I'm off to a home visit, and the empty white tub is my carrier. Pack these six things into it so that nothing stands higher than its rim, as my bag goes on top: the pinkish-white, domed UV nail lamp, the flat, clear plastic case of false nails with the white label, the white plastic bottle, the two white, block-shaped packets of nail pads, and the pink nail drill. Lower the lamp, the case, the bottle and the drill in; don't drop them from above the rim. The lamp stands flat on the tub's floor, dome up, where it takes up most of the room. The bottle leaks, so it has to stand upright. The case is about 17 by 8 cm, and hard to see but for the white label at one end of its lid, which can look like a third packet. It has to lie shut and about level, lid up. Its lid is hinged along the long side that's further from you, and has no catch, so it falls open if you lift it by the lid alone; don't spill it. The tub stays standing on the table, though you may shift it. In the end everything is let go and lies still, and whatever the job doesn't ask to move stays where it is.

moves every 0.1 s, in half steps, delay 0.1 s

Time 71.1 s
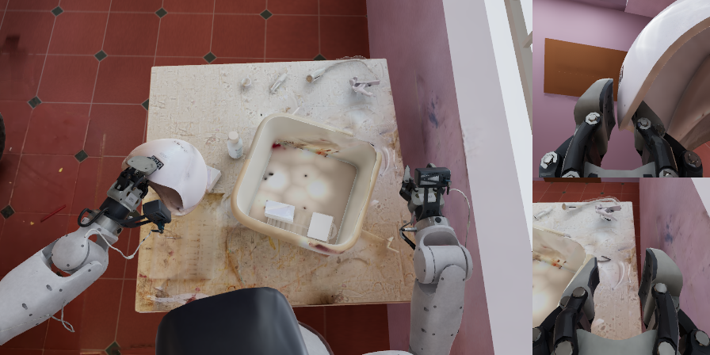C569 R592747351498522597600499502041e586772222 L439724347550499587519598490011e362698234

L583500505499496498490
L557500501
L554502504498498501490
L562502510498492501490
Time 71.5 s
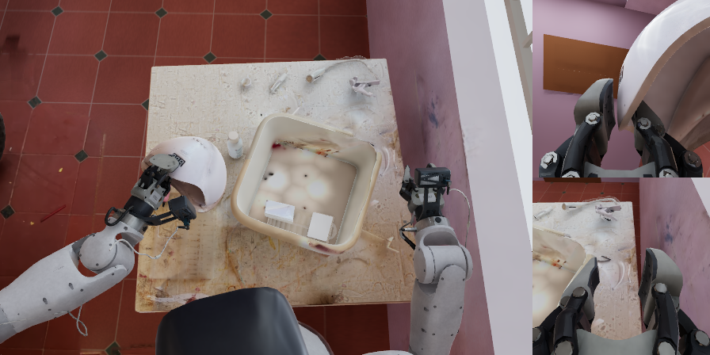C569 R592747351498522597600499502041e586772222 L451724348546499589520598491011e365703244

L582500506499494498490
L557500501
L555500503500498500490
L562502510498492501490
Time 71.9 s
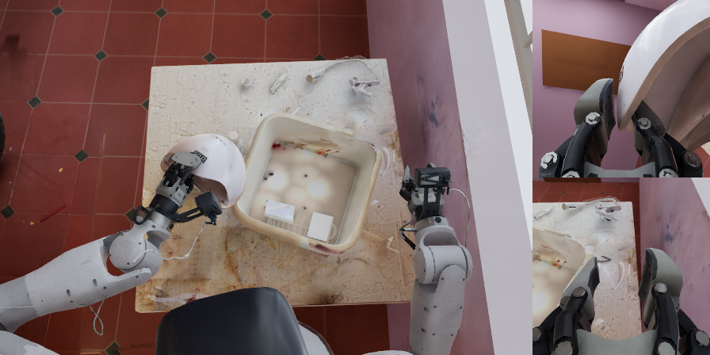C569 R592747351498522597600499502041e586772222 L462724349543500590520597491011e369707255

L580502507498494501490e553546573
L552500505e536536545
L549502508499496498490
L559504513498492501490
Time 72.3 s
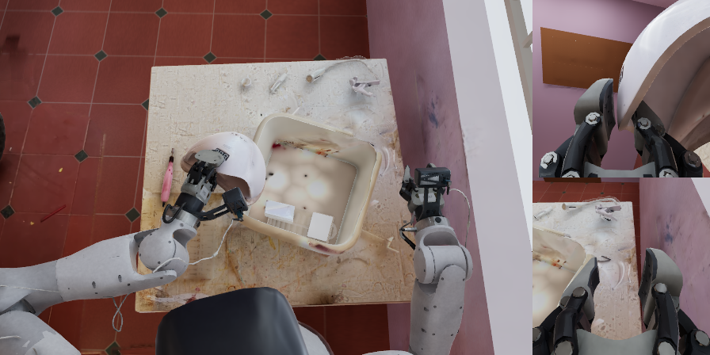C569 R592747351498522597600499502041e586772222 L475724351538501593520598491011e378714268

L579502508498494501490
L552500505
L551502506500496500490
L560504511498492501490
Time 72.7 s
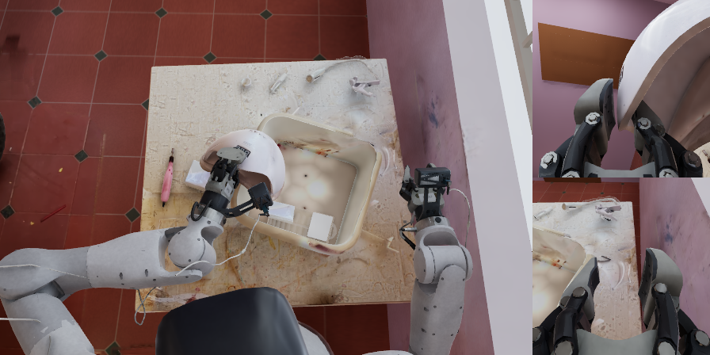C569 R592747351498522597600499502041e586772222 L487725353534501594521597491011e389719278

L579504508498494501490
L552502505e558528524
L549502508500494503490e558530518
L557506511498490501490
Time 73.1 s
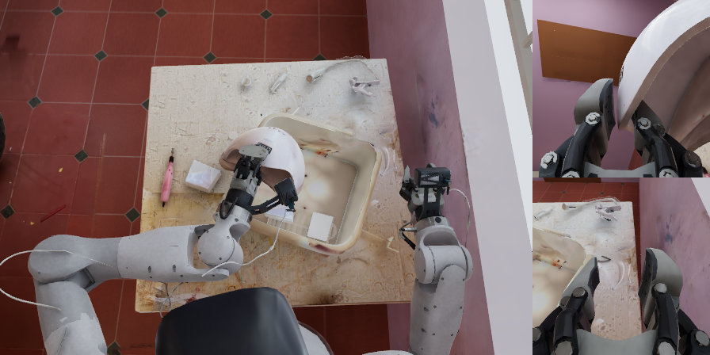C569 R592747351498522597600499502041e586772222 L498725355529502596521598492011e403723286

L576502508498494501490
L551502506
L548502509500494500490e562522507
L559502513498490501490e581528504
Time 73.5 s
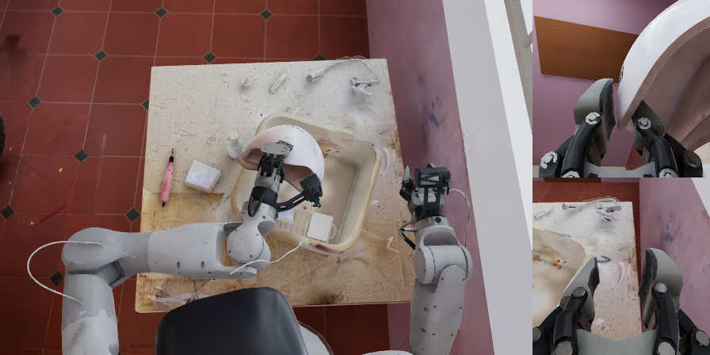C569 R592747351498522597600499502041e586772222 L510725356525503597521597492011e417726290

L576506508497492500490
L549504505
L543518510498494501490
L551528514497492503490
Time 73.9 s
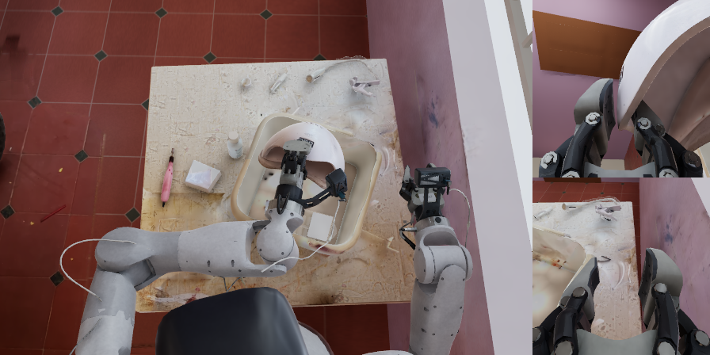C569 R592747351498522597600499502041e586772222 L522725358521503598522597492011e432730290

L564534510495494504490e582526482
L542552511495496504490e556536476
L517574514491498502490
L505576515493498504490
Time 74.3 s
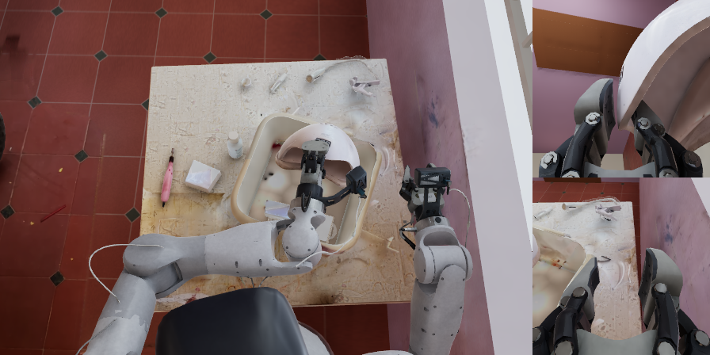C569 R592747351498522597600499502041e586772222 L531731360518505598522597491011e443733288

L506574510493498504490
L508576509493500504490
L505574509493500504490e513530478
L501572504e510530475
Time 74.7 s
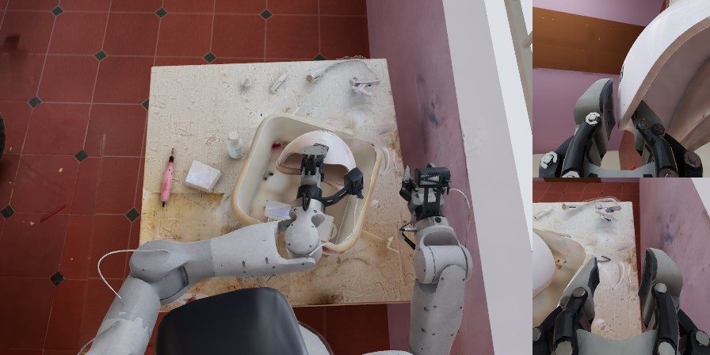C569 R592747351498522597600499502041e586772222 L532745363516511598521597486011e445737285

L502572499
L502556496
L503540495
L501526486485502505520
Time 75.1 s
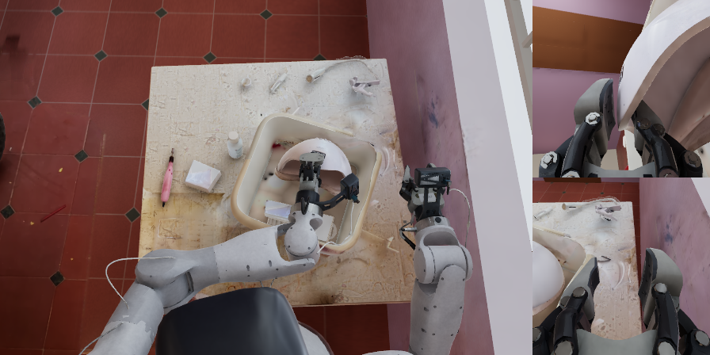C569 R592747351498522597600499502041e586772222 L532758364516513598520597484011e447742282

L496522477471502506520
L493524474468502506536
L492528475468500506523
L493538482468500506531
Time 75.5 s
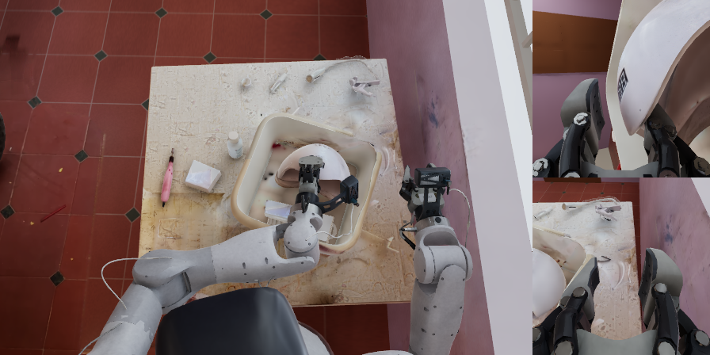C569 R592747351498522597600499502041e586772222 L531763361516531594517593467041e446742282

L494540490470502505521
L493544495473500502526
L492548499475496498516
L490550498478494496519
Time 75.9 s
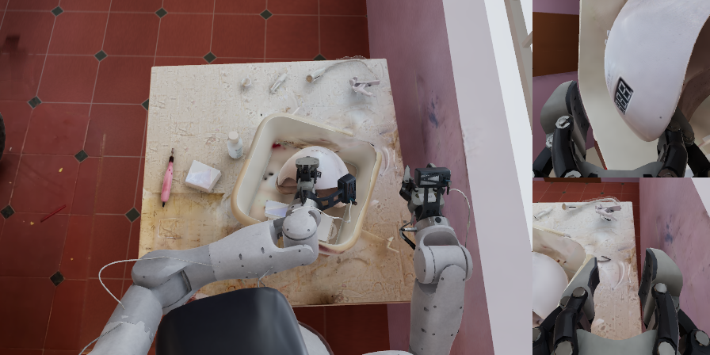C569 R592747351498522597600499502041e586772222 L530771359515550585516584448076e446743281

L489542494482494494512
L493530492487496498507
L492522488492496497505
L491520484493494495500
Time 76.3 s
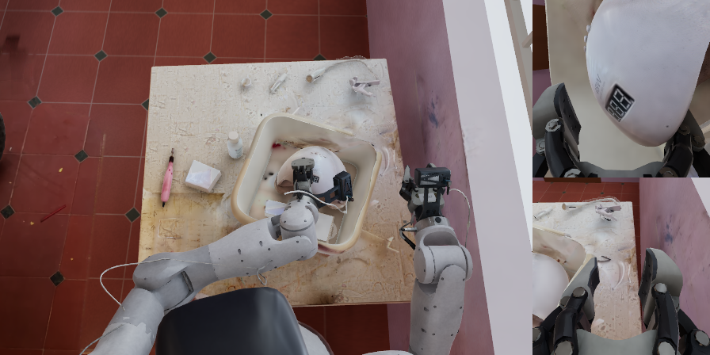C569 R592747351498522597600499502041e586772222 L528777358515558580521577440092e446744280

L493518482492496497500
L495512488494498500500
L495508488
L495508485499500498500
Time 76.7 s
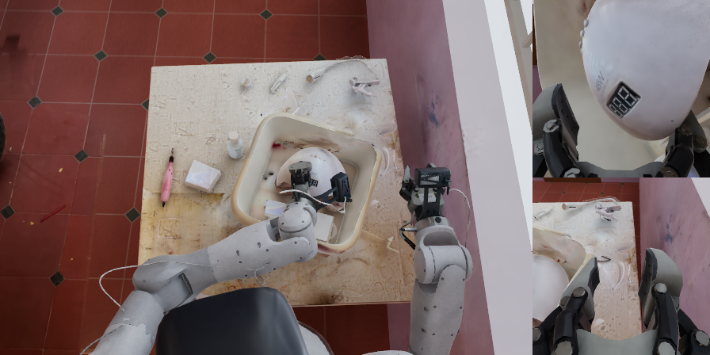C569 R592747351498522597600499502041e586772222 L527779356514560579525575438095e446746279

L497508484
L496508483
L497506484498500501500
L498506489
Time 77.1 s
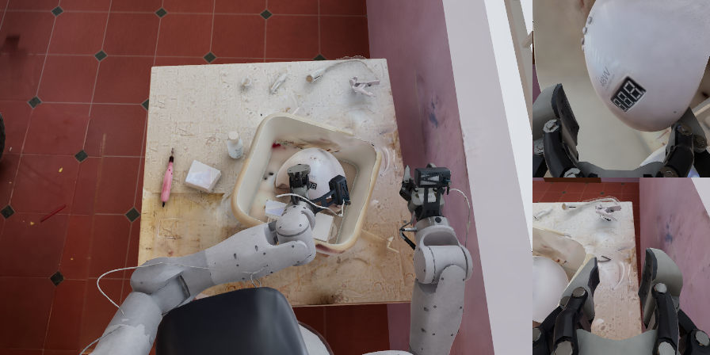C569 R592747351498522597600499502041e586772222 L527779354514560579527574438095e445747278

L499506493
L500506494
L500506494
L500506494
L500504497
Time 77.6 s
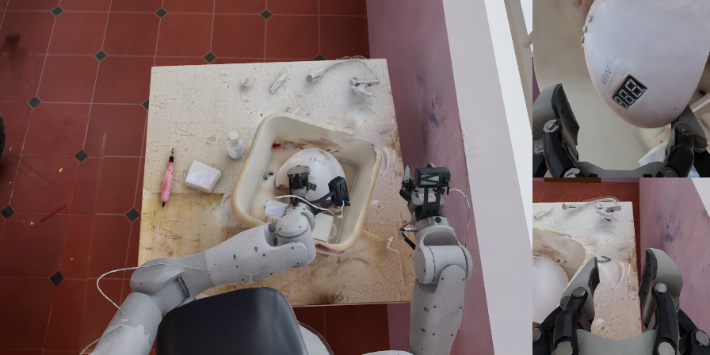C569 R592747351498522597600499502041e586772222 L526779353514561578527574438095e444747278

hold
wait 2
L496486480
L492470460
L497454457502496493500
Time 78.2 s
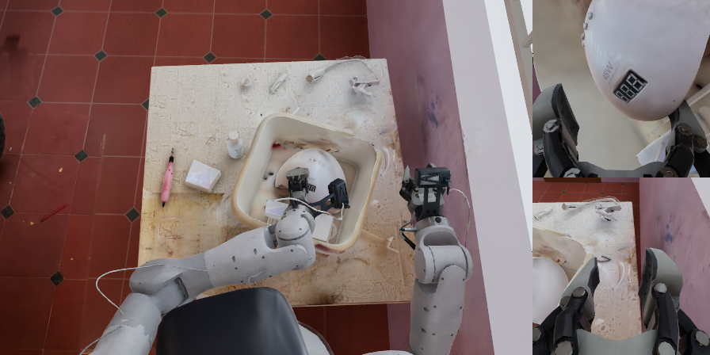C569 R592747351498522597600499502041e586772222 L525778351513561578526574438095e444747277

L500448466502494487500
L500446484503488479500
L498440501504480470500
L480452520497482469469
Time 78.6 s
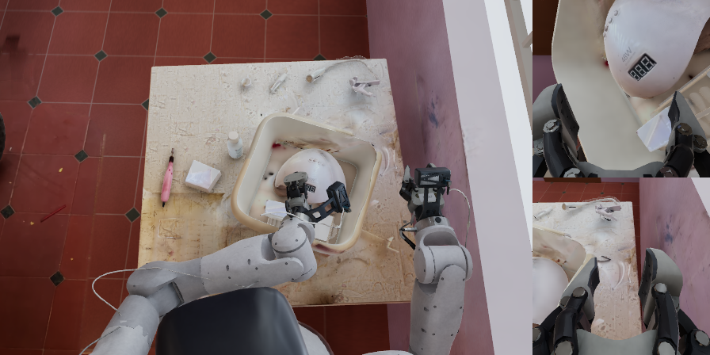C569 R592747351498522597600499502041e586772222 L525769345514558580535573441095e442749276

L464462531491488468469
L443480544486492472480
L439492545485496476500e461514489
L436498548486496481500e461512489
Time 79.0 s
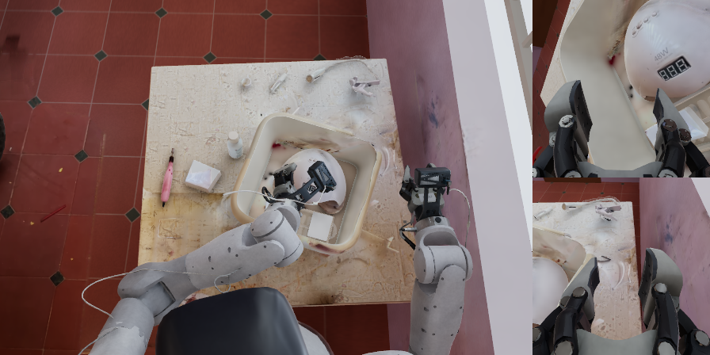C569 R592747351498522597600499502041e586772222 L518761352520560577556558440065e437750276

L436500545484496479500
L436498545486498481500
L437498547486498481500
L437498547486496481500
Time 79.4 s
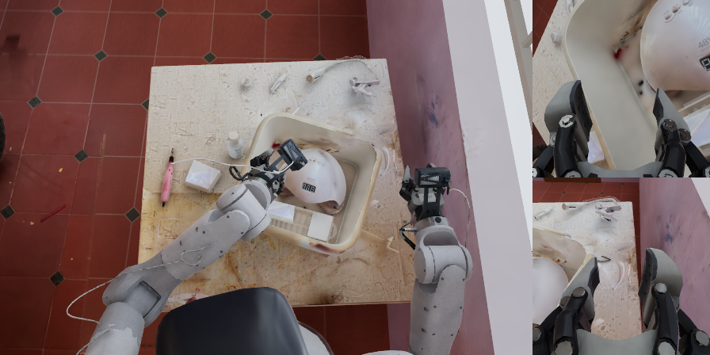C569 R592747351498522597600499502041e586772222 L506762360529565570563543435065e429751274

L433500548484496482500
L434502546484498482500
L433500550486496481500
L434498549486496481500
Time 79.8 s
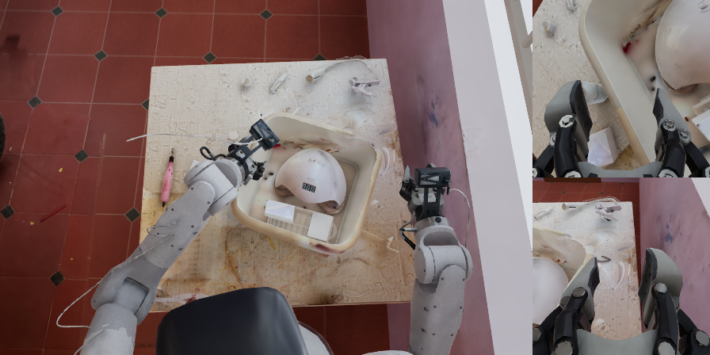C569 R592747351498522597600499502041e586772222 L496762367537568564567528431065e424750274

L439498545486496483500e471478515
L457498532491496489500e476480512
L464498526493498492500
L471498522494500490500
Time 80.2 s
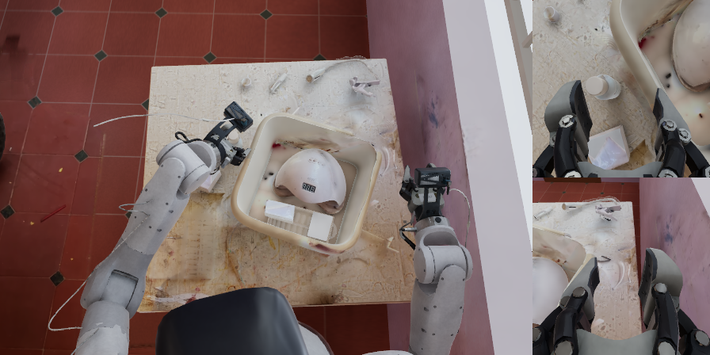C569 R592747351498522597600499502041e586772222 L485762375544569558571513431065e419747277

L466498524494498490500
L473500521493498492500
L478500517496498495500
L483498514496498495500
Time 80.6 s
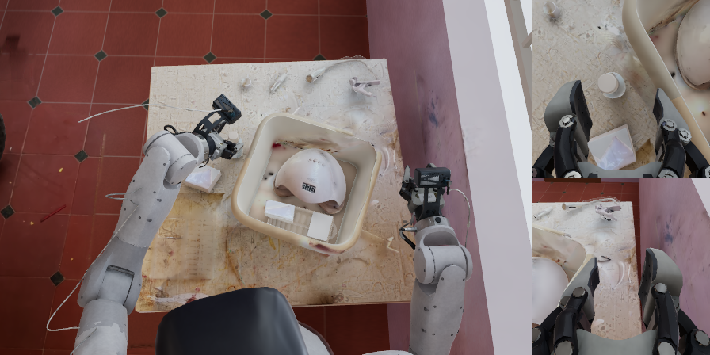C569 R592747351498522597600499502041e586772222 L480762378548569555571506430065e418745278

L485498510
L487498509499500496500
L487500509498500494500
L486500512
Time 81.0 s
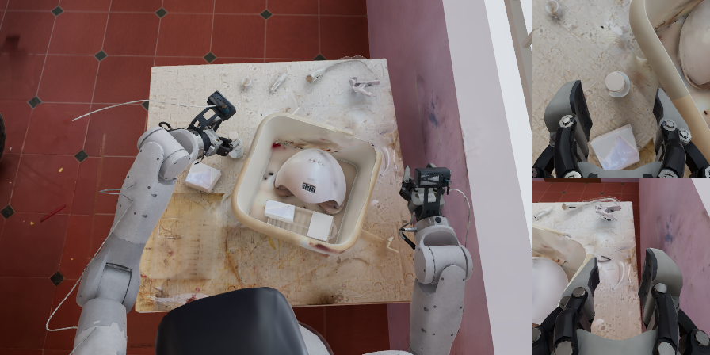C569 R592747351498522597600499502041e586772222 L478762380550568553571502430065e417744279

L489498509497498497500
L494498505
L497498503
hold
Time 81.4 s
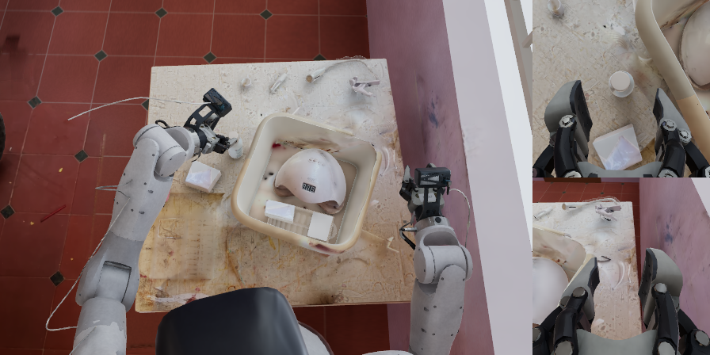C569 R592747351498522597600499502041e586772222 L476762381551568553572500431065e417743279

hold
L501528507497500503500
L505558512495498504500
L508548506
L512550505
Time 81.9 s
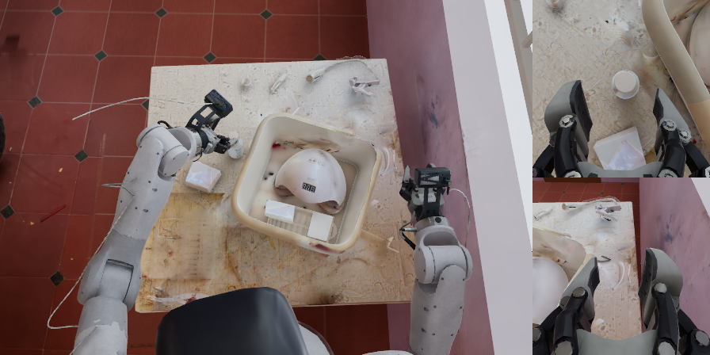C569 R592747351498522597600499502041e586772222 L476768383549570552573500431065e418743280

L513562512
L511552504
L510552502
L513558509
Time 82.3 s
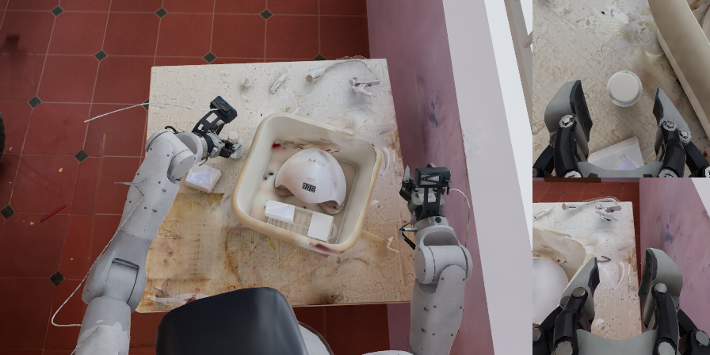C569 R592747351498522597600499502041e586772222 L478778385549570552573500431065e420744279

L510558505
L504544499
L502522499498500501466
L503510497498500501467
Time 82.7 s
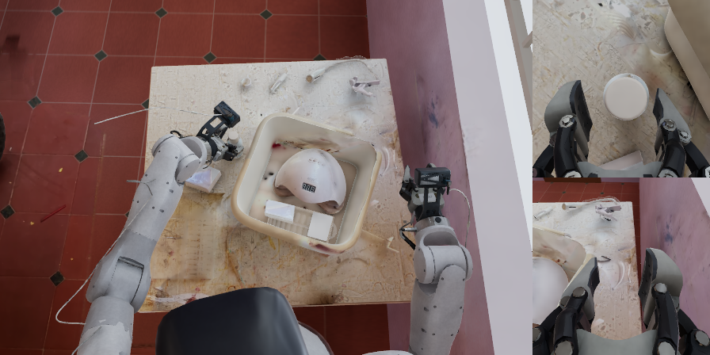C569 R592747351498522597600499502041e586772222 L479786386549570552573500431059e422745280

L503502497498500501478
L502502499500500500487
L502502499500500500487
L502502499500500500487
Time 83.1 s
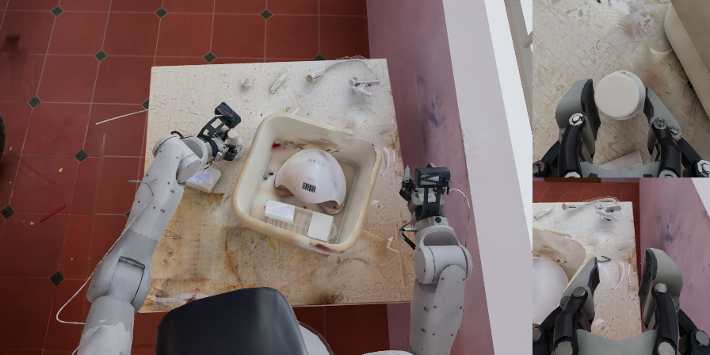C569 R592747351498522597600499502041e586772222 L479787386548571552573500431046e423745280

L502464499
L502426499
L501396507503496497490
L499390508503490497490
L500394506503482500490
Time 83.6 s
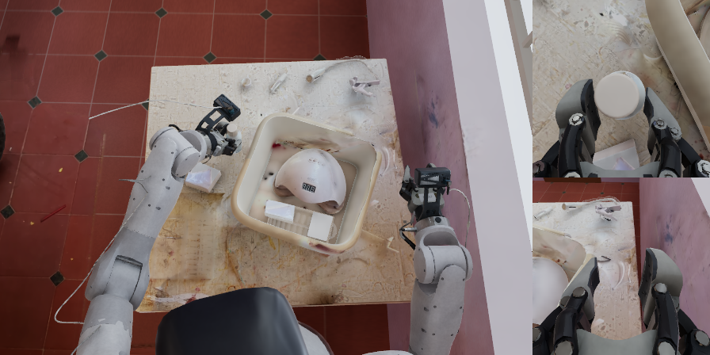C569 R592747351498522597600499502041e586772222 L479774385547572552574499433046e422743281

L501394504504478499490
L505394503503476497490
L504394505503472497490
L505430503504484499490
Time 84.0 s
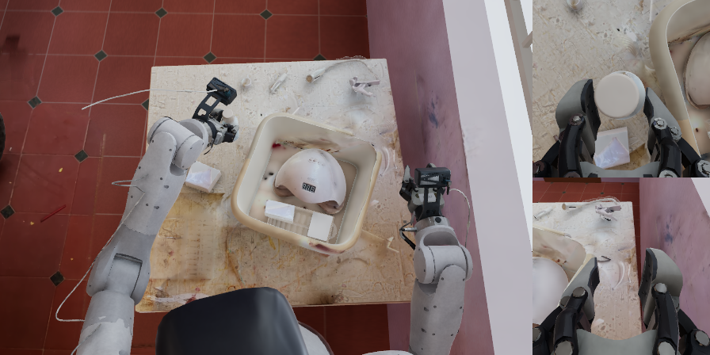C569 R592747351498522597600499502041e586772222 L478756386537572559585500448046e423740283

L506470500
hold
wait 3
L530496501500490500490
L559496501500480500490
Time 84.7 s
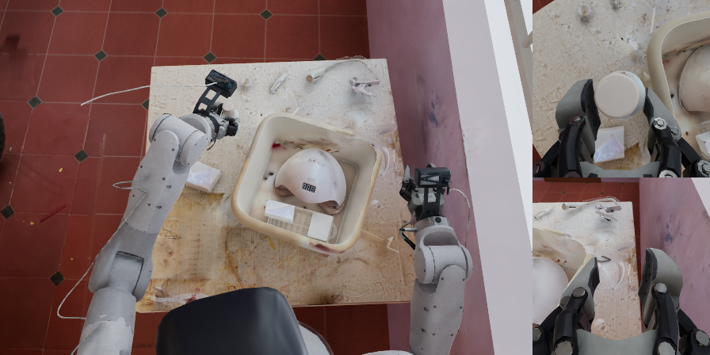C569 R592747351498522597600499502041e586772222 L479749386533571562588500453046e426738285

L584496496502480499490
L556498497500488500490
L554500498500488500490
L559498501500480500490e543476513
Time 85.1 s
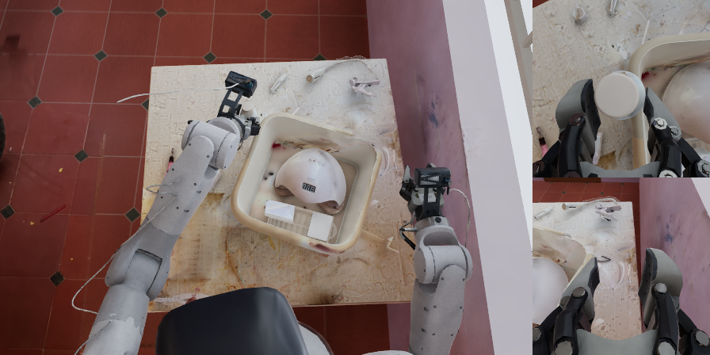C569 R592747351498522597600499502041e586772222 L491749386525571566594500465046e435737286

L583498495500480500490e556466515
L552494500501486502490
L552502500501486502490
L558510503501480502490
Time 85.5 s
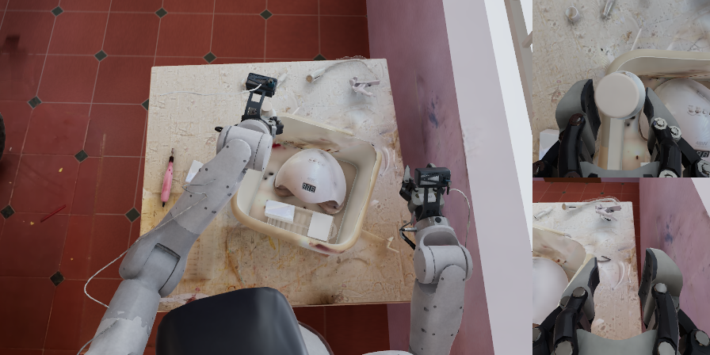C569 R592747351498522597600499502041e586772222 L502749385517571568597499476046e443733288

L580514497500480500490
L550538499500488500490e541478499
L520564499e510502496
L497564503500496506490
